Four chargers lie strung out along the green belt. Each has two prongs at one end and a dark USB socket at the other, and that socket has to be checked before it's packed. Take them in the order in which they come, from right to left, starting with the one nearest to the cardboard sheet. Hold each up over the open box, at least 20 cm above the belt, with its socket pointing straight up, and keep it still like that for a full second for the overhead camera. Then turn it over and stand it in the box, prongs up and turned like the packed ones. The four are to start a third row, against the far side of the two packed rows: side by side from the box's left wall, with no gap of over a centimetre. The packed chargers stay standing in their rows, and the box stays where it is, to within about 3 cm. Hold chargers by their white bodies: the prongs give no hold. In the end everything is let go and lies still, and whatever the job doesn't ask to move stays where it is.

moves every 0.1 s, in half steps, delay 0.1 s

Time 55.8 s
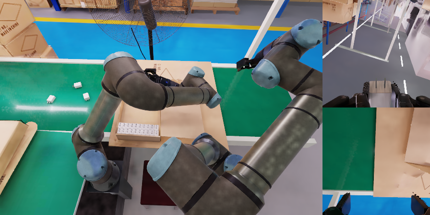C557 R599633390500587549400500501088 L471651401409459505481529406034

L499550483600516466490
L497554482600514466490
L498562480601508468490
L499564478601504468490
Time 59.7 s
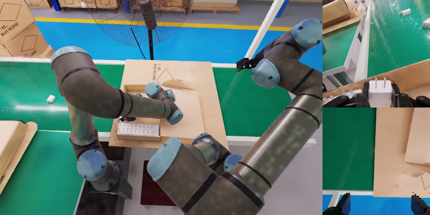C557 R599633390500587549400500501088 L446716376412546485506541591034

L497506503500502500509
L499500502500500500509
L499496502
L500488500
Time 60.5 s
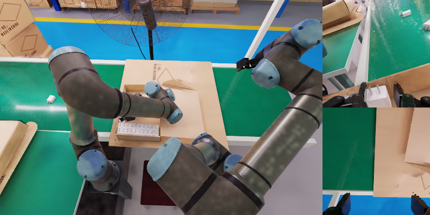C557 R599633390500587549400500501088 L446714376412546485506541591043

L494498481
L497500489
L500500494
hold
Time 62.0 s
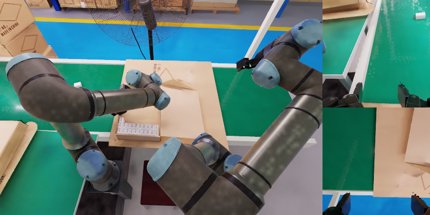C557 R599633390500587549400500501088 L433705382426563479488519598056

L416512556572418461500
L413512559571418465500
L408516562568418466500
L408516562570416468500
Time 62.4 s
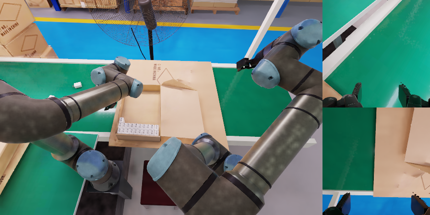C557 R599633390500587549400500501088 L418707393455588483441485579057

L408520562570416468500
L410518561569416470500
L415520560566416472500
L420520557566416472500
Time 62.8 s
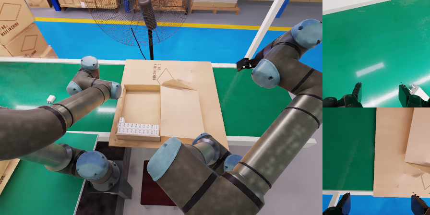C557 R599633390500587549400500501088 L402710404477597507407476528057

L425526553566422473500
L428526550565426477500
L437530549550442483500
L442532546538456487500
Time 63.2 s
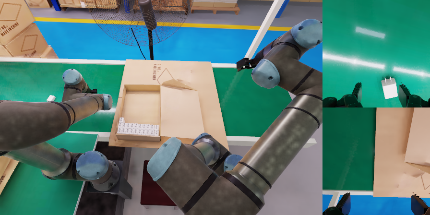C557 R599633390500587549400500501088 L388714415482591538404492473057

L460532533517480493500
L474530521507492498500
L491518509
L496508505
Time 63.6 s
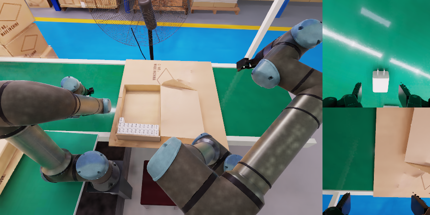C557 R599633390500587549400500501088 L382720420480587545409500459057

hold
hold
L496512505
L492522510
L487542521
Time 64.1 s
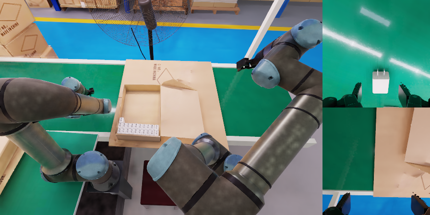C557 R599633390500587549400500501088 L381721421479587546409499459057

L485552525
L485552525
L489544521
L491528514
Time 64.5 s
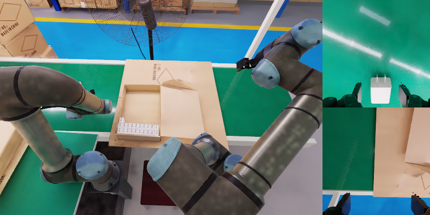C557 R599633390500587549400500501088 L379730425479587546409499459057

L495520509
L497508503500500500466
L499506504500500500466
L499502502500500500467
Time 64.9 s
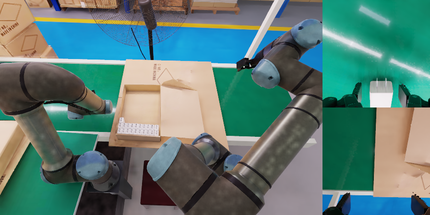C557 R599633390500587549400500501088 L378733427479587545409499459049

L499500502500500500483
L499500502500500500490
L500500500500500500490
L500500500500500500490
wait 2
L501486498
L503470499
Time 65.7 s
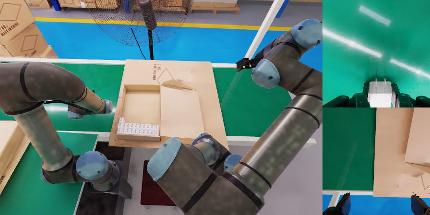C557 R599633390500587549400500501088 L378733427479587545409499459034

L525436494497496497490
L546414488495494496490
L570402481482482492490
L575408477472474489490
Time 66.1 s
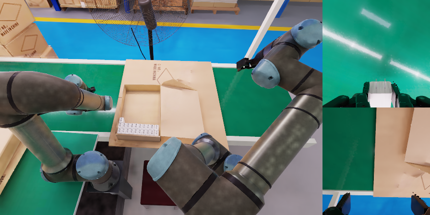C557 R599633390500587549400500501088 L383722425480588542410500457034

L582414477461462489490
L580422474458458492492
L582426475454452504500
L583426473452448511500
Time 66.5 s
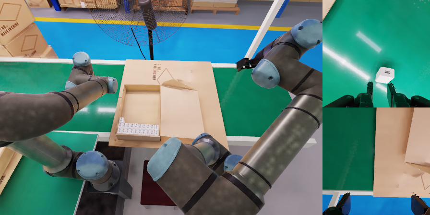C557 R599633390500587549400500501088 L398707420478597514422492438023

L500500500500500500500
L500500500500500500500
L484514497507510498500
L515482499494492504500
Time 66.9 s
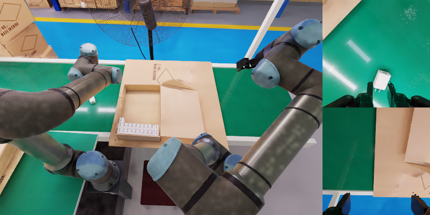C557 R599633390500587549400500501088 L402703419475597502429484431023

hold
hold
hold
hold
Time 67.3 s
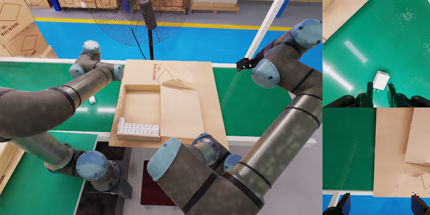C557 R599633390500587549400500501088 L403702418474597501431482430023

L498502499501492498534
L497502501501482498534
L492504506499456496534
L488504511499438496521
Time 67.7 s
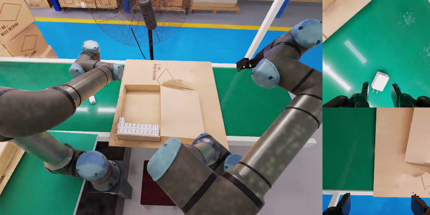C557 R599633390500587549400500501088 L403702419475597499436483425043

L483508513499414496507
L480510515501406498500
L477512518498398499500
L475512519497398501500
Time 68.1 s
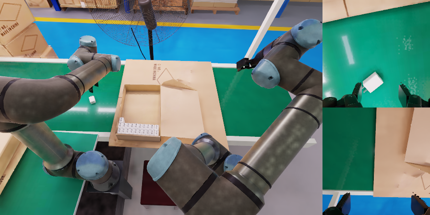C557 R599633390500587549400500501088 L400703421481597487482483403057

L473514523494398504500
L471516524494398506500
L468518525491398509500
L469518523490398511500
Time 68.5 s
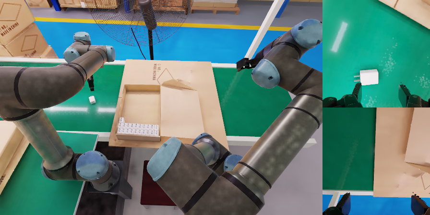C557 R599633390500587549400500501088 L395706425491596474545481413057

L469518523485400514500
L469520523484400516500
L472520522481402519500
L474522521480402521500
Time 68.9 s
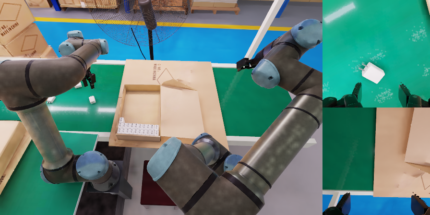C557 R599633390500587549400500501088 L389710429503593463589481459057

L475522517478404520500
L476526515478406522500
L480532510479422518500
L483536507480436516500
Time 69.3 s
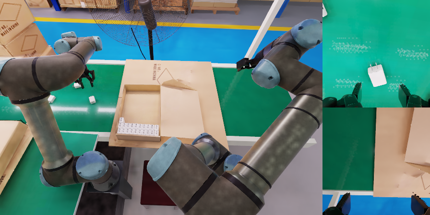C557 R599633390500587549400500501088 L385714432515589456598493519057

L491534497489466509500
L498530493494486504500
L503518492
L501506498
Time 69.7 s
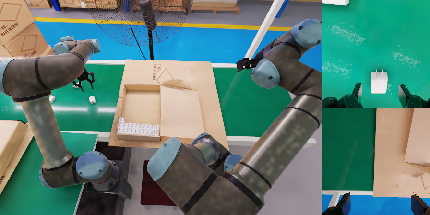C557 R599633390500587549400500501088 L384720432520586454592500539057

hold
hold
L503512492
L504522487
L508540475
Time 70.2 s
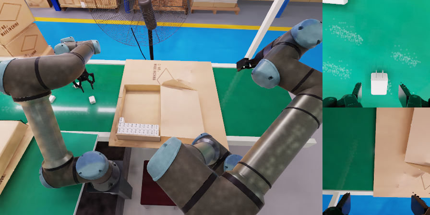C557 R599633390500587549400500501088 L384722431520586453592500539057

L512546470
L512548470
L512538477
L509524486
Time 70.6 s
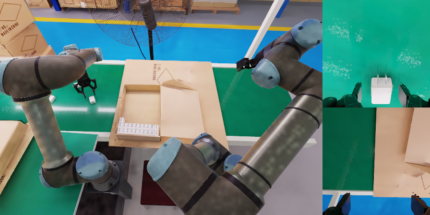C557 R599633390500587549400500501088 L386730426519586453592500539057

L506516489
L503506497502500501466
L503502499502500501466
L502498501500500500467
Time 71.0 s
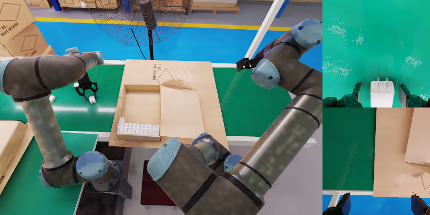C557 R599633390500587549400500501088 L386733424519586454592500539049

L499498502500500500483
L499498502500500500490
L499500502500500500490
L500500500500500500490
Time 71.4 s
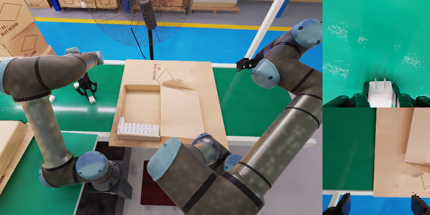C557 R599633390500587549400500501088 L387733424519587454592500539034

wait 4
L503486499
L503472499
L522436492498502499490
L539412490496504501490
L570392479482516504490
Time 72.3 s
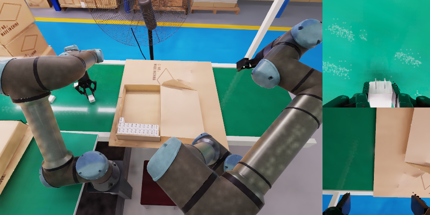C557 R599633390500587549400500501088 L388726423519586453592501538034

L585390473468528508490
L597390469453542516490
L595394468447548518490
L599402468444554523490
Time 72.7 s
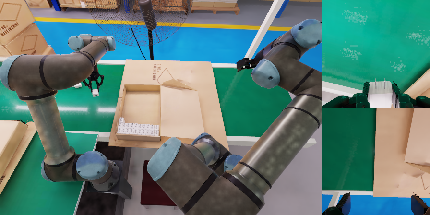C557 R599633390500587549400500501088 L404706418503574433597513519034

L600404466446556524490
L604406467449558527490
L604406467451558528490
L605406470452560530490
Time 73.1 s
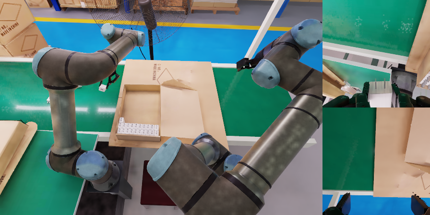C557 R599633390500587549400500501088 L422688412466546418593528477034

L605406470451562532490
L605408470453564535490
L607410470453566535490
L604414474453568539490
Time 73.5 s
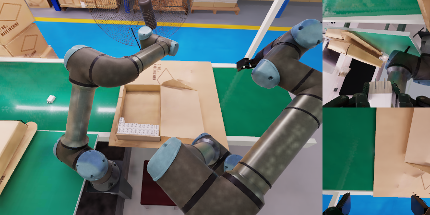C557 R599633390500587549400500501088 L441671406429510430569531435034

L599416474453572541490
L592424478453574546490
L585430480453574546490
L568444487461564542490
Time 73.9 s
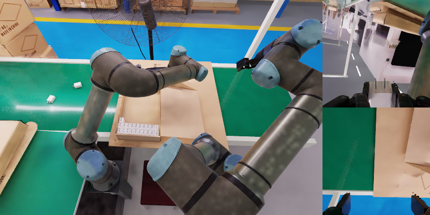C557 R599633390500587549400500501088 L459656402408472471524519405034

L554454489467554535490
L536472493479536525490
L523480495486524516490
L509492499496510507490
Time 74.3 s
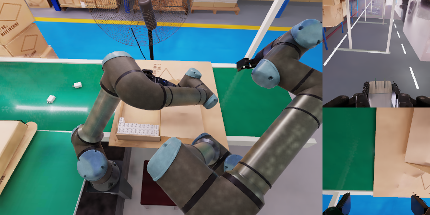C557 R599633390500587549400500501088 L468649400413451507491501400034

L503494499497506503490
hold
hold
hold
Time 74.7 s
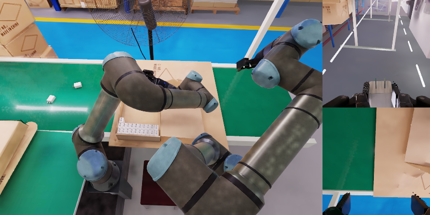C557 R599633390500587549400500501088 L469648400414450511487499401034

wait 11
L501504498509502497490
L501508498518504491490
L502518494542512480490
L503528492557518475490
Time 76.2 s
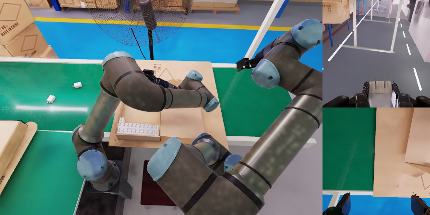C557 R599633390500587549400500501088 L469649400413452510485507401034

L504538487580522468490
L504542487590520465490
L508550484601518464490
L506556483600514466490
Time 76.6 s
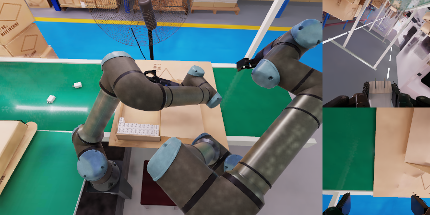C557 R599633390500587549400500501088 L470655397405467501480556420034

L507564479602508467490
L507566479599504468490
L510572476601498468490
L508574475601496470490
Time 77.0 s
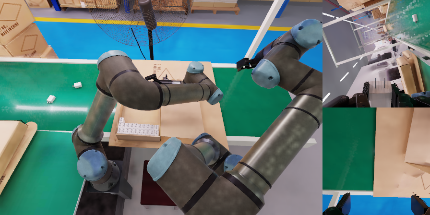C557 R599633390500587549400500501088 L471667394401490492493596472034

L508578475602490471490
L508578477602486473490
L508578477599478474490
L506576477597474474490
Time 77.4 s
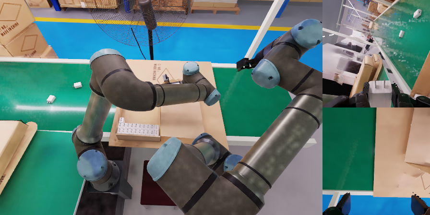C557 R599633390500587549400500501088 L473681389402515488510593535034

L504576476595468475490
L501578477593466474490
L497580478570470479490
L491578478552476484490
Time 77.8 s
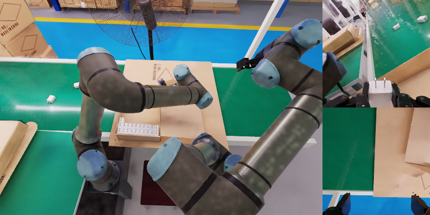C557 R599633390500587549400500501088 L473695385409539486510555583034

L489560484523488493490
L489542488511494497490
L495518496
L499510497
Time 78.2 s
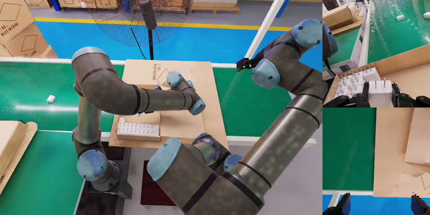C557 R599633390500587549400500501088 L471705382412546486506540591034

hold
hold
L491506497
L480510496
L460516489
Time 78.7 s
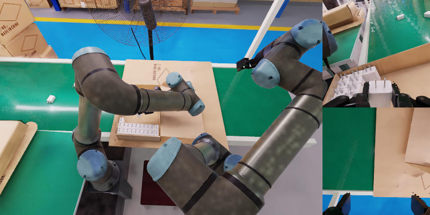C557 R599633390500587549400500501088 L470706381412546485506540591034

L448522485
L439526482
L439528482498500499490
L446528484
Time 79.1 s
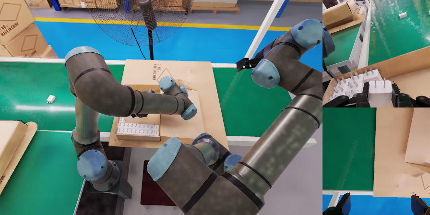C557 R599633390500587549400500501088 L461710379412546485506540591034

L452528486
L465524490
L473522491
L485516495
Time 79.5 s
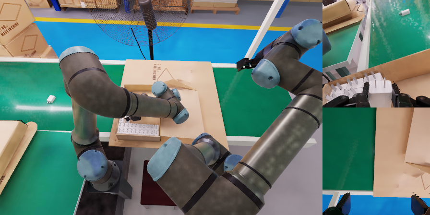C557 R599633390500587549400500501088 L453715376412546485506541591034

L491512497
L495506503501500498514
L497506503500500500509
L499500504500500500509
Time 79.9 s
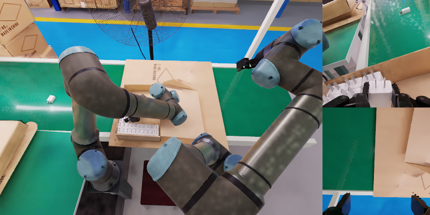C557 R599633390500587549400500501088 L452717376412546485506541591038

L499496502
L499488502
L500482500
L498484493
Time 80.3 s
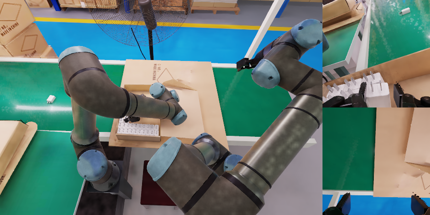C557 R599633390500587549400500501088 L451716376412546485506541591043

L497490484
L496496480
L496498480
L497500489
